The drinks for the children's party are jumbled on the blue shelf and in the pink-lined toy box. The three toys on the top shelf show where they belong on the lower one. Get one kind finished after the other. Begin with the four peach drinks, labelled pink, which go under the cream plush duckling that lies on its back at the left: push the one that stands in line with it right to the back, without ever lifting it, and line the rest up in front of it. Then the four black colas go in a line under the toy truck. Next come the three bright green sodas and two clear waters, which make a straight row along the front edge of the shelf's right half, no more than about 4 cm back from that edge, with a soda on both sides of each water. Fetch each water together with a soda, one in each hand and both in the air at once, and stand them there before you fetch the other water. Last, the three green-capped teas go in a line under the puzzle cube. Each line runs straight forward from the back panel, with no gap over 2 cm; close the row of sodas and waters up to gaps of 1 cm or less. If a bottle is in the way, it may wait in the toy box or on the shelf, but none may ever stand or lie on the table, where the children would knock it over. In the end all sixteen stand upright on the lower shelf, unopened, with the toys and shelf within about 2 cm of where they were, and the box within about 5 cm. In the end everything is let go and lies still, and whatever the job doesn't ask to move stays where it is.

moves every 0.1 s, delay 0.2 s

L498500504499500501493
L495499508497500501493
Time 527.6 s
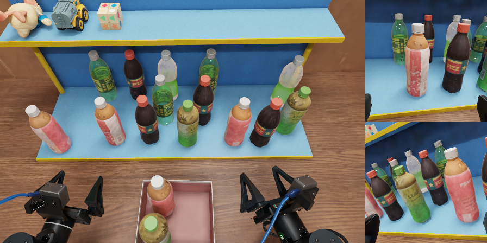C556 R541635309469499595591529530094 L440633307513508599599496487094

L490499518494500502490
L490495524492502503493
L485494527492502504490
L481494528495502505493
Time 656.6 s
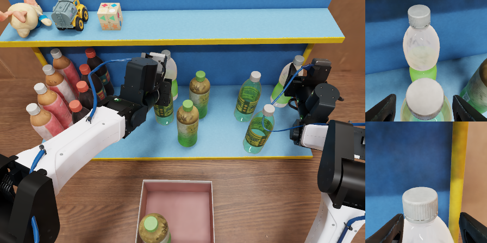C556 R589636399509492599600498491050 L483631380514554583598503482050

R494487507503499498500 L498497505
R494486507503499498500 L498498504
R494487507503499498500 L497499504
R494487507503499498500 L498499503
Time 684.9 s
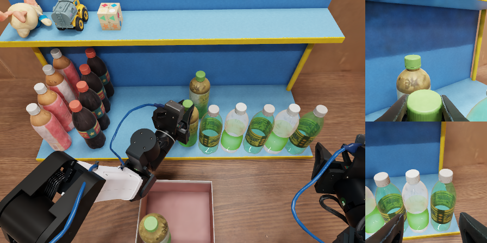C556 R577619316509526596600496491050 L503629357549493587587501451028

L500488500
L500477500
L497474500
L493470500503499498490
L487462505504498497490
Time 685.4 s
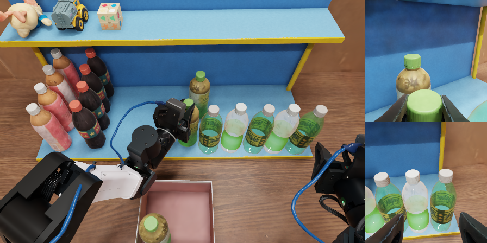C556 R577619316509526596600496491050 L504629358549497587587501451028

L481453510505496497490
L468451520507492496490
L459448527509489495490
L450448536511485495490
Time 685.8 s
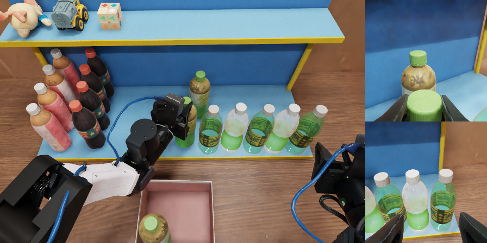C556 R577619316509526596600496491050 L499629362545504589589501455028

L446448541512483496490
L444450545513482496490
L445456547512482497490
L449464544510482498490
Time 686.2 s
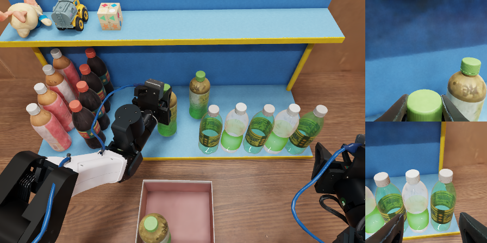C556 R577619316509526596600496491050 L483625374530502595595501470028

L452467542510483499490
L459473537511486499490
L465478533511488498490
L470482532511490499490
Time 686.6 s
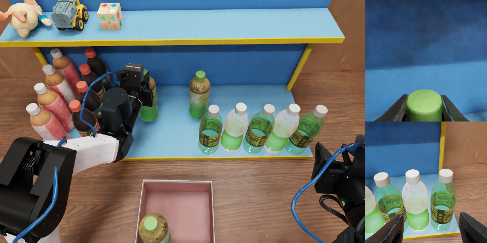C556 R577619316509526596600496491050 L467628389512503599599501488028

L472486532510491499490
L473486532508491500490
L472486532506491500490
L474488529505492501490
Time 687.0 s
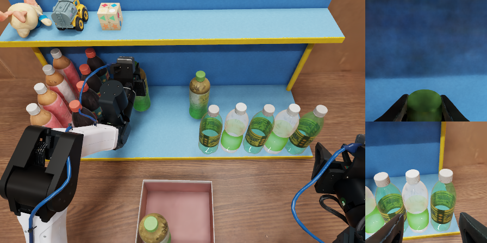C556 R577619316509526596600496491050 L459629399503497600600501497028

L476489527505493501490
L481493518504495501490
L486496511503496501490
L490496505502497501490
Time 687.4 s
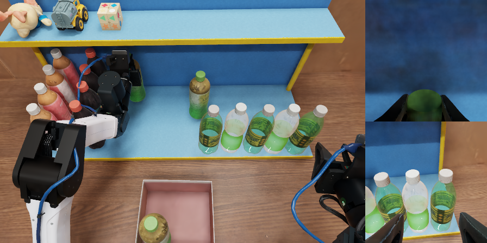C556 R577619316509526596600496491050 L453629408498495600600500502028

L491496503502497501490
L491496502502498501490
L491496502502498501490
L491496502502498501490
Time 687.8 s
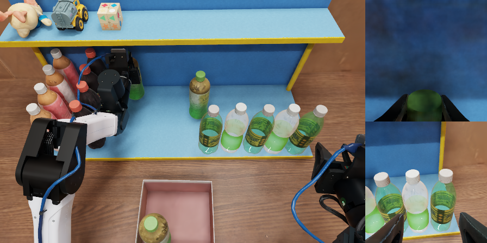C556 R577619316509526596600496491050 L453629409497495600600500503028

L491496502502498501490
L492496502502498501490
L494496501
L496496500
L497496500
L498496500
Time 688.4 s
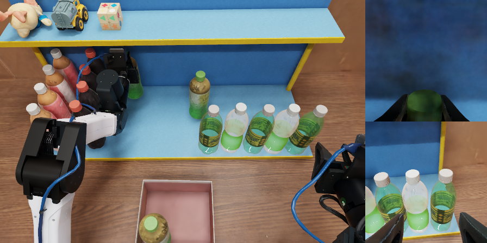C556 R577619316509526596600496491050 L451629409496494600600500504028

L499496500
L500496500
L500496499
L501496499
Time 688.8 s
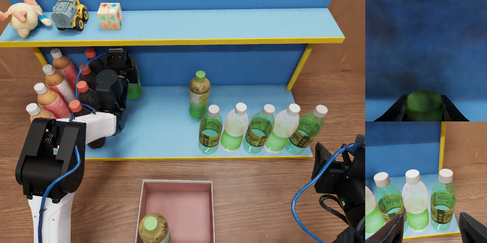C556 R577619316509526596600496491050 L451629409495494600600501505028

L501496499
L501496499
L501497500
L501497500
L501497500
L502497500
L502497500
L501497500500500500524
L501497500500500500523
L502497499500501500519
